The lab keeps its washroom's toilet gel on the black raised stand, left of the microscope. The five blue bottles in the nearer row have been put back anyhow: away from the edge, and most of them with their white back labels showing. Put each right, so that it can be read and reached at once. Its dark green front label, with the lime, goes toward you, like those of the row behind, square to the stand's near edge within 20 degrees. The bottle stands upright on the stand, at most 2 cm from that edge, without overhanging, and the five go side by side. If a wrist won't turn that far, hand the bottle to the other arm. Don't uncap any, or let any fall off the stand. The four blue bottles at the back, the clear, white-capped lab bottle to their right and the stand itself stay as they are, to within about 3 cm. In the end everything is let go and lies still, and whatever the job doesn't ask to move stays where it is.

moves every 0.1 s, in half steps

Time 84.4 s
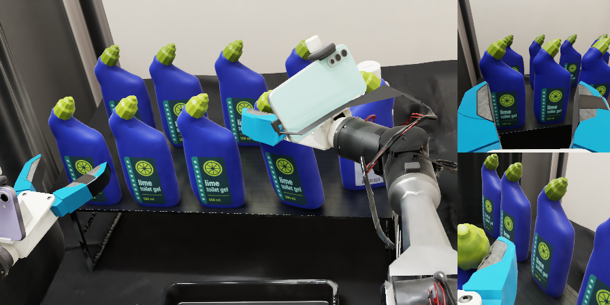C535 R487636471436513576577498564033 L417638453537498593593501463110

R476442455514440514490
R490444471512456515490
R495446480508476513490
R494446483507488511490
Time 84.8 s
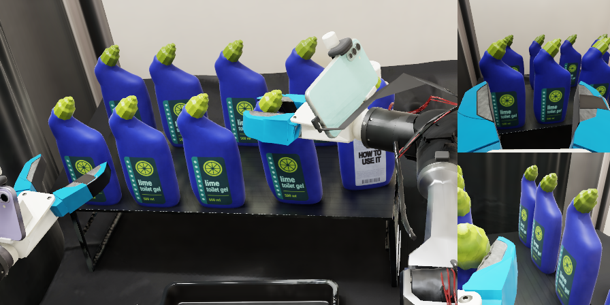C535 R486635469421508561561499579033 L417638453537498593593501463110

R494448483505494509490
R492446483505496507490
R492446483505496507490
R492446485505496509490
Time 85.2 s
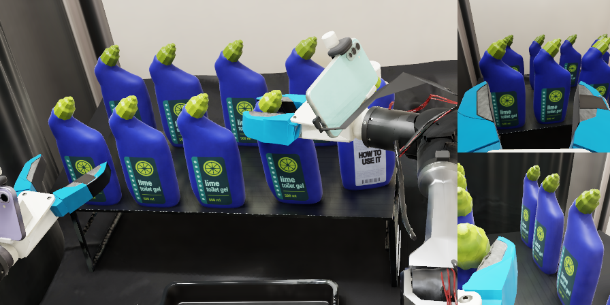C535 R486635469420508560560499580033 L417638453537498593593501463110

R494450485505496509490
R494452487507498507490
R497456490507500505490
R499464494506500503490
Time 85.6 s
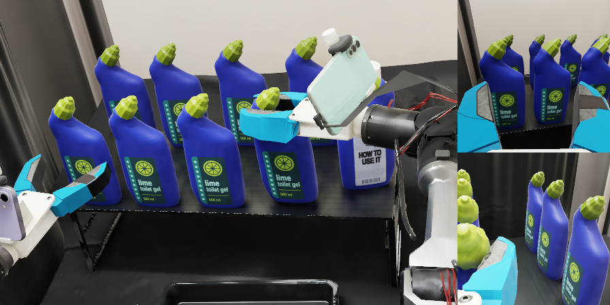C535 R485633467419506558559500581033 L417638453537498593593501463110

R499472496
R499482496
R500494500
hold
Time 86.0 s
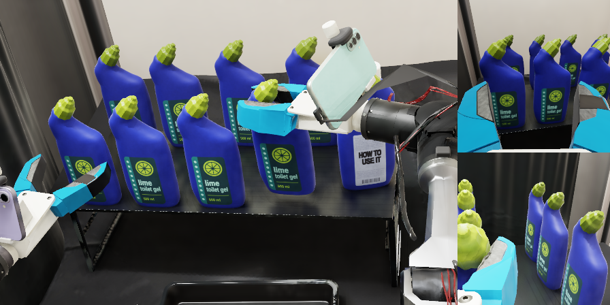C535 R485629467419504558558499581033 L417638453537498593593501463110

R500506502
R502506502
R502506502
R504510503494502503490
R511514507491502507490
R513516506489502509490
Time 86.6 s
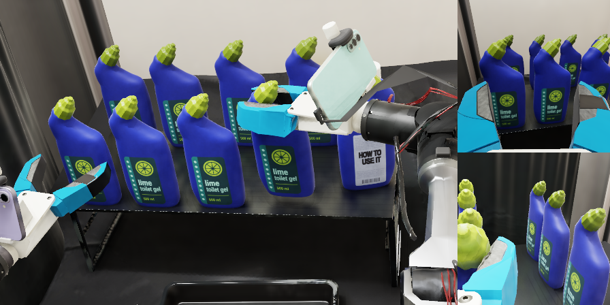C535 R485630467419504558558501581033 L417638453537498593593501463110

R515514508489502509490
R513520506493502507490
R511526507495502505490
R507530505
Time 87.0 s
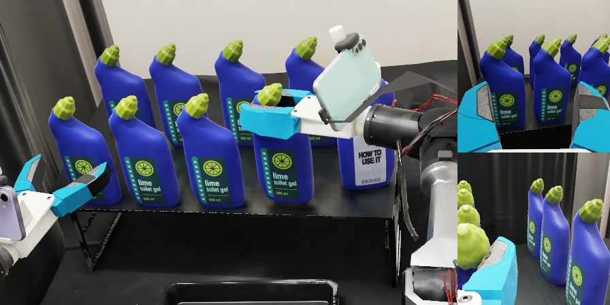C535 R486632467419503558558506581033 L417638453537498593593501463110

R507526505
R507524505498500500490
R507526505
R507526507496502501490
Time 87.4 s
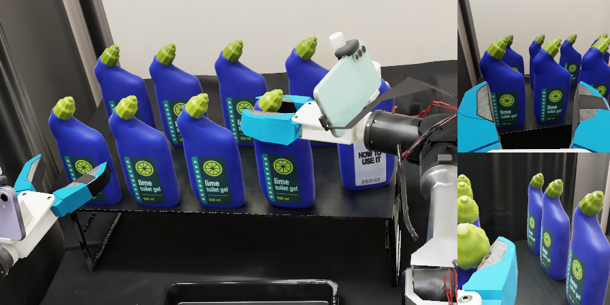C535 R486634467419503558558506581033 L417638453537498593593501463110

R509530509
R509528509
R507522507
R507520507496502499540
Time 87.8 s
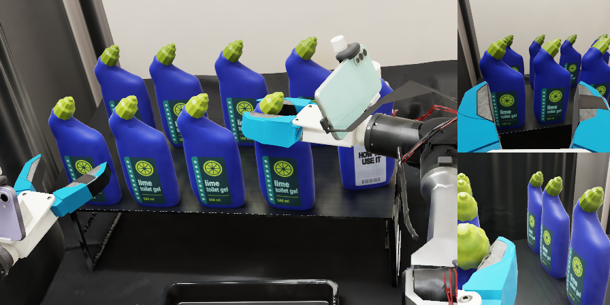C535 R486635467419503558559506581036 L417638453537498593593501463110

R507522507496502499540
R507522505496502499540
R507544509491500495540
R508560513489500493529
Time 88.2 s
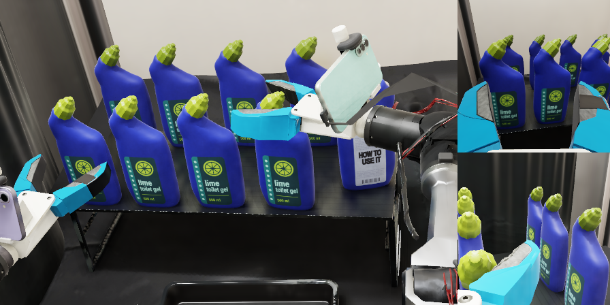C535 R486630467419500559559505581095 L417638453537498593593501463110

R506558513489500495514
R503544510492500497500
R501526504
R500512500
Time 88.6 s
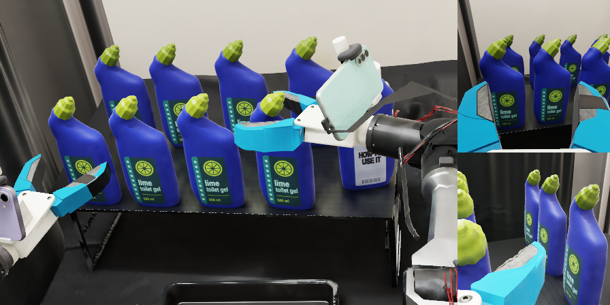C535 R487636468419504559559506580103 L417638453537498593593501463110

R500504498
R515502490498508498500
R530500482495516495500
R561494470495532491500
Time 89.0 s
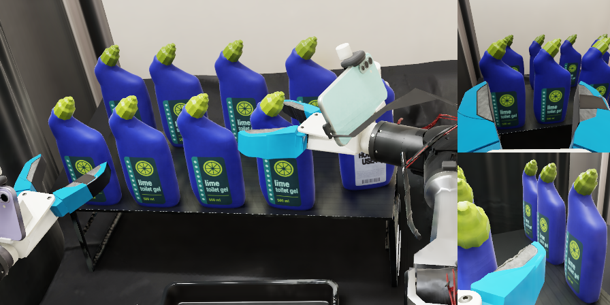C535 R489639466422507562563510577103 L417638453537498593593501463110

R586484461496546486500
R607478452496560486500
R617478451494566487500
R617478455495570491500
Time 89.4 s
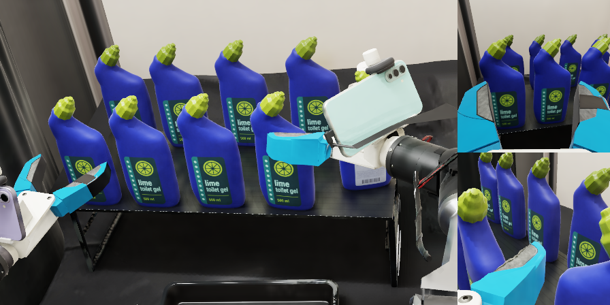C535 R505637458446516583584507553103 L417638453537498593593501463110

R616476459497572492500
R605474470499572494500
R592472480500572498500
R568468497502568500513
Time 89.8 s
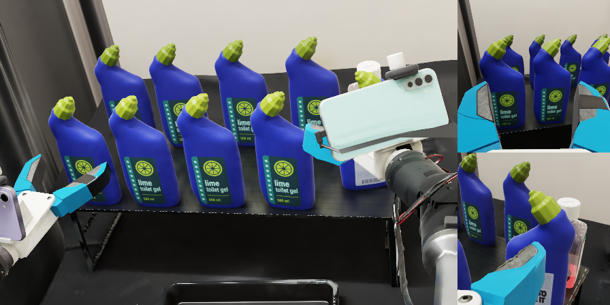C535 R522634453484519597599503516106 L417638453537498593593501463110

R556470509504568501513
R535478524506566499513
R522482531506566497507
R513488537508566497500
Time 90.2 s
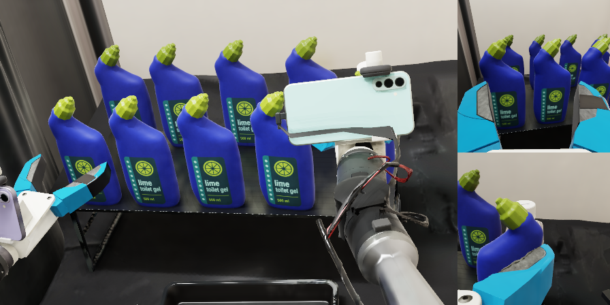C535 R526632458519517597598503481121 L417638453537498593593501463110

R509498535507566495500
R507506525508560497500
R508508515508554497500
R508506503508544499500
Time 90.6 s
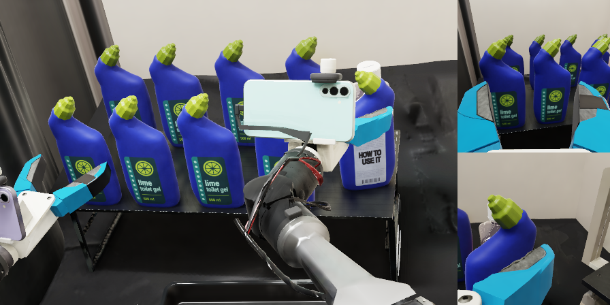C535 R525636463548514587588500452121 L417638453537498593593501463110

R512502496508538499500
R509500493508528499500
R507498493506522497500
R501494496504514499500
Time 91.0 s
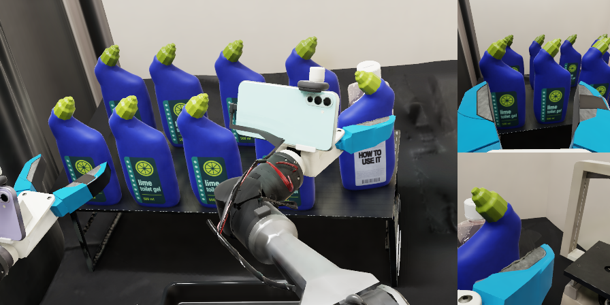C535 R528638462561512578578501438121 L417638453537498593593501463110

R496492499504506498500
R494492499
R492492499
R492490499
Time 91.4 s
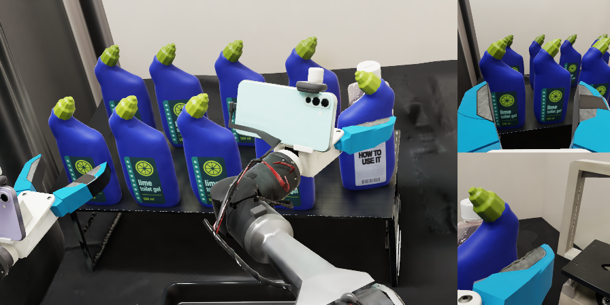C535 R528638462563511577577501437121 L417638453537498593593501463110

R492492499
R492492501
R494492501
R496494501
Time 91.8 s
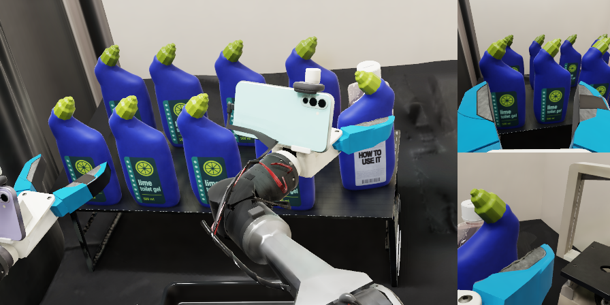C535 R528637462563510577577500436121 L417638453537498593593501463110

R496496501
R498498502
R498498502
hold
R514498512500500500496
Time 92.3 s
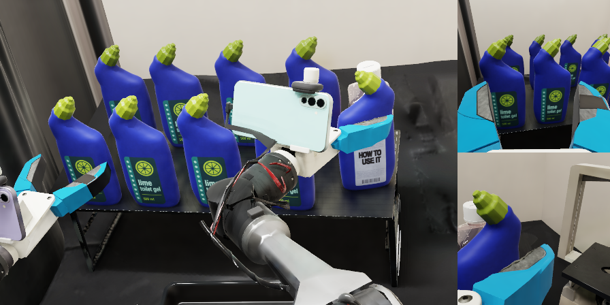C535 R527637462563510577577501437121 L417638453537498593593501463110

R527498525502500500500
R546496544504500498500
R568494558505502495500
R570492556505502495500
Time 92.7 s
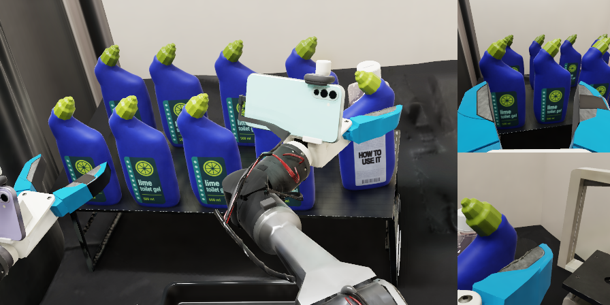C535 R533637469563508577577501436118 L417638453537498593593501463110

R560492547505500495500
R543492533
R529492524
R522492515
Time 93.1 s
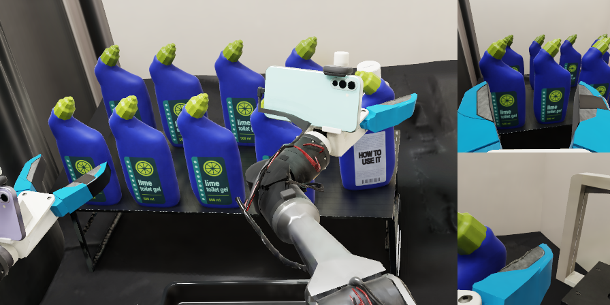C535 R539637475563506578578501437118 L417638453537498593593501463110

R517494510
R515494506
R512496502
R512496500502502500460
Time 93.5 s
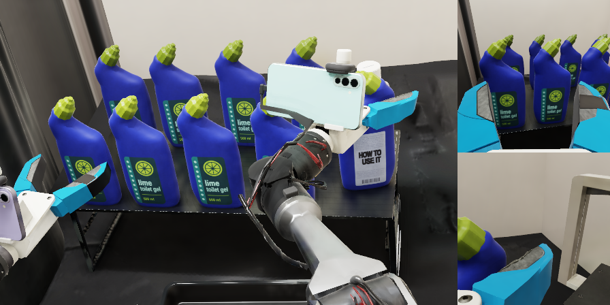C535 R540636476562505578578501437111 L417638453537498593593501463110

R512498500500502500460
R512498500500502498460
R512498498500502498460
R508498499500500500460
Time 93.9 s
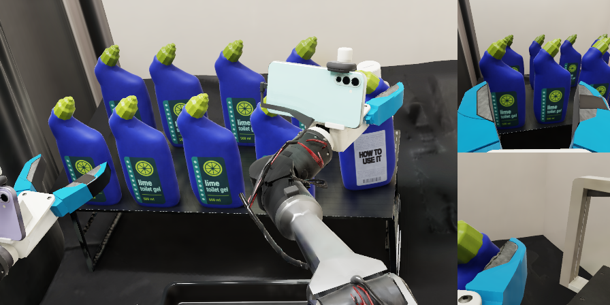C535 R539635476562504578578504438055 L417638453537498593593501463110

R510504497498502498460
R512508496495504495460
R509506495495504495460
R509506495496502497460
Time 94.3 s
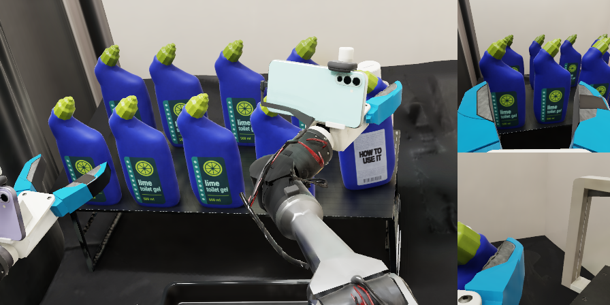C535 R539635477562504579578504438051 L417638453537498593593501463110

R511490493497502494490
R511476491501504494490
R503464496499492496490
R496454499500480498490
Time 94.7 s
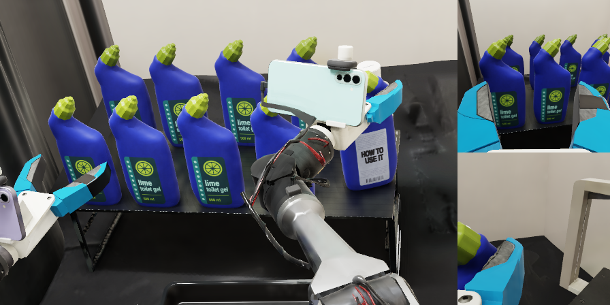C535 R540635477560505580580501440050 L417638453537498593593501463110

R484448502498458500490
R468440502499440506490
R452438500501428508490
R437434498503424510490
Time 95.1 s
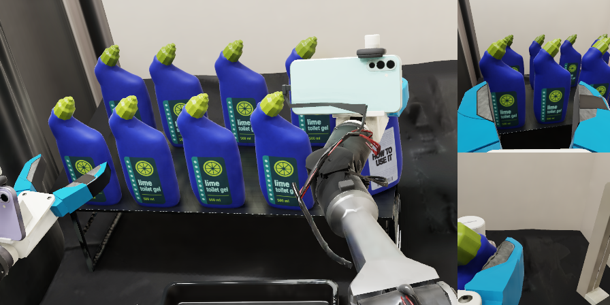C535 R540636478535513593594498465049 L417638453537498593593501463110

R426432491505422509490
R418430486507420509490
R417428480511420509490
R414428475513420510490
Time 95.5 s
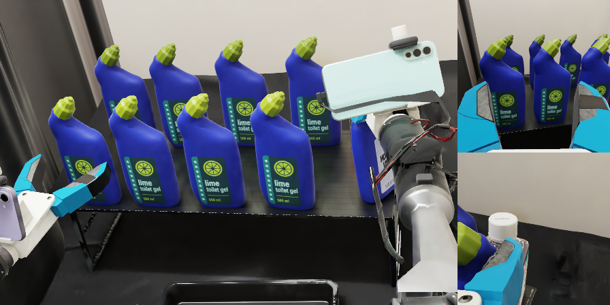C535 R535636477498517598600496503049 L417638453537498593593501463110

R414430473516422512490
R416432471516422514490
R417436468516422516490
R419440464516420518490
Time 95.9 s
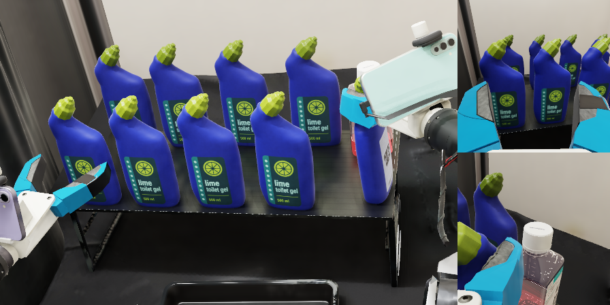C535 R530636476461513591592497540049 L417638453537498593593501463110

R436442470514436516490
R453444478512452517490
R463446483508470515490
R464446485506482513490
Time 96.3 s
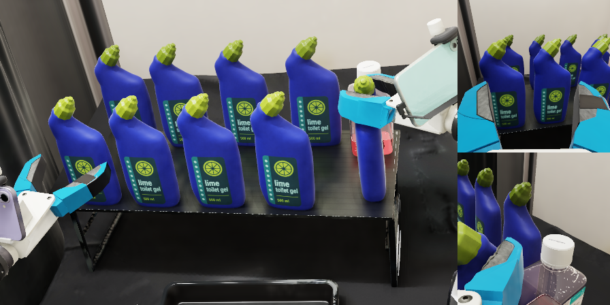C535 R528635475442509581581499559049 L417638453537498593593501463110

R464448485505488511490
R464448485505490511490
R466448484505492511490
R466448486505492511490
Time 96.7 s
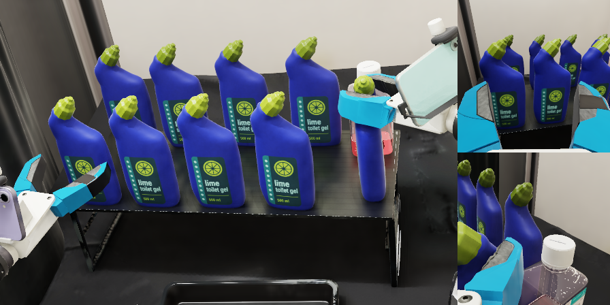C535 R528635475441508580580499559049 L417638453537498593593501463110

R470450486505492509490
R474452487505494509490
R478456489505496507490
R489460491505498505490
